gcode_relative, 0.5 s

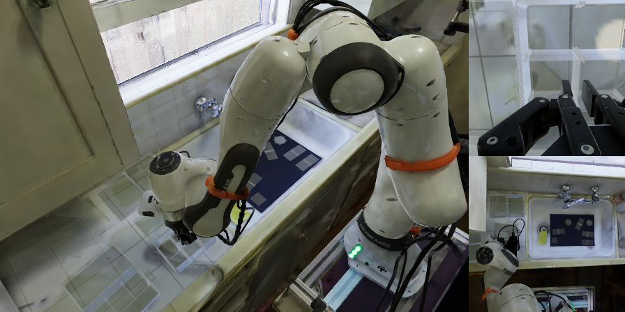R 380 390 48, 2 1 -100, -100 -2 -2, 18. Camera -49 565 868, 51 -46 -73, -67 -74 0

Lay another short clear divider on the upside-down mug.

G91 G1 X-5.8 Y15.9 Z43.3 A0.0 B0.0 C0.0 S18.2
